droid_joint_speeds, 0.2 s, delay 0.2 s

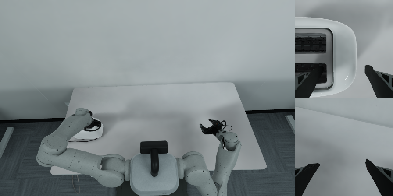R joints -117 -62 138 -114 6 35 64, 363 -408 181, 77 30 -56, 38 -92 4, 82. L joints 111 30 -78 -103 -126 42 8, 369 436 158, 18 1 -98, 1 -100 -1, 71. Camera -137 18 1308, 55 0 -84, -3 -100 -2

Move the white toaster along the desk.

[0.00, 0.00, 0.00, 0.00, 0.00, 0.00, 0.00, 0.00, 0.23, 0.07, -0.07, 0.06, -0.02, -0.13, -0.06, 0.15]
